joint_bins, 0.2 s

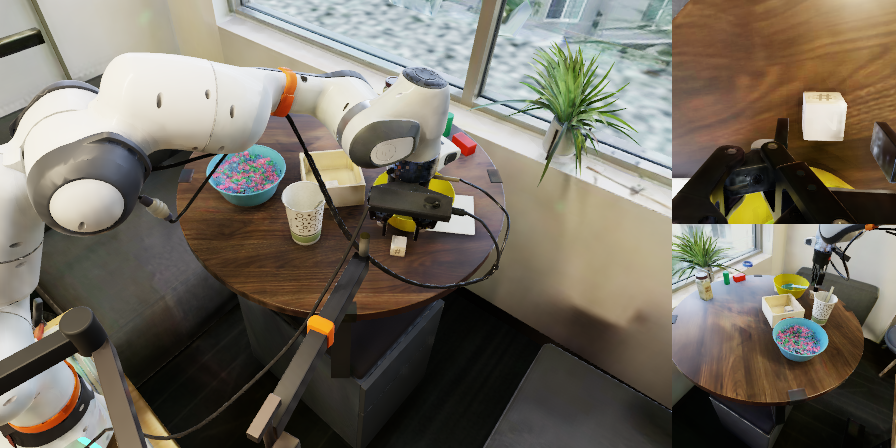R joints -15 26 -5 -88 3 114 -56, 647 -221 56, 0 0 -100, -56 83 0, 55. Camera 104 -579 755, 49 48 -73, 71 -70 1

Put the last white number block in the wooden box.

128 128 129 128 128 129 128 165
